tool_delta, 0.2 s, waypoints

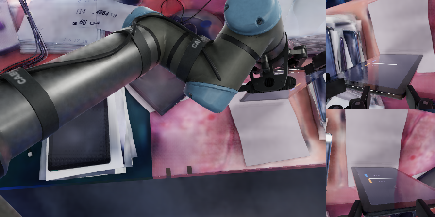R 377 562 399, -35 92 19, -92 -30 -25, 74. L 266 556 393, 45 86 24, -89 43 11, 52. Camera 826, 0 89 46, 100 0 0

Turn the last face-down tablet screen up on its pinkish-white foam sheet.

R509503497498503500499 L513494497501503497499
